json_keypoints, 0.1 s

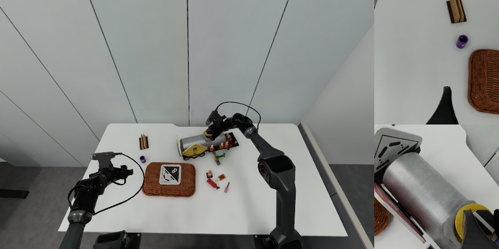R 519 -80 199, 35 56 -75, 87 -49 5, 24. L 257 340 257, 60 6 -80, 11 -99 1, 60. Camera -60 24 955, 63 2 -77, 1 -100 -2
{"right": {"points": [476.6, -147.0, 289.7, 499.5, -69.6, 198.2, 537.5, -90.8, 200.2]}, "left": {"points": [184.5, 333.2, 352.2, 261.3, 300.7, 257.2, 252.1, 380.0, 256.2]}}

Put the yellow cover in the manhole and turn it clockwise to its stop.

{"right": {"points": [477.0, -151.2, 291.6, 509.8, -79.3, 200.8, 527.2, -89.1, 201.5]}, "left": {"points": [185.4, 334.3, 350.0, 262.2, 302.7, 254.7, 252.9, 382.3, 254.4]}}
